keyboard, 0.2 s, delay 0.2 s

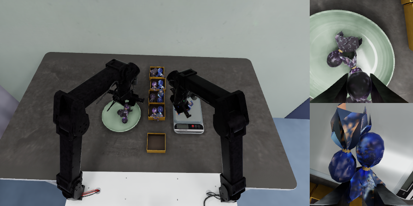R 118 775 471, 0 100 -1, 37 -1 -93, 22. L -129 729 470, -1 100 -2, 95 0 -32, 27. Camera 827, 0 83 55, 100 0 0

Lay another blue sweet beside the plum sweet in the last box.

R> r10 x20 L> d19 f2 s20 q2 x10
